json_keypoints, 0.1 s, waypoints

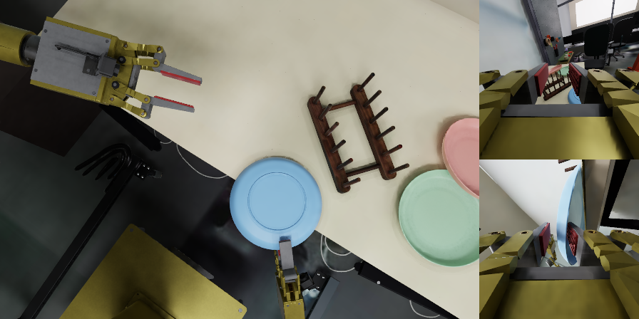R 475 -166 20, 60 58 54, 39 38 -84, 26. L 560 89 262, 36 -92 -14, -92 -33 -22, 32. Camera 444 -81 717, 17 12 -98, 57 -82 0
{"right": {"points": [402.4, -235.6, -45.4, 466.0, -174.3, 39.0, 483.9, -156.7, 0.1]}, "left": {"points": [516.6, 199.9, 278.1, 535.7, 80.6, 256.0, 583.8, 97.6, 267.3]}}

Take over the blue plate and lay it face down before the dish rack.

{"right": {"points": [381.8, -254.6, -64.0, 445.6, -193.5, 20.5, 463.9, -175.7, -19.6]}, "left": {"points": [516.3, 199.7, 278.2, 535.1, 80.2, 255.8, 584.4, 97.9, 267.5]}}
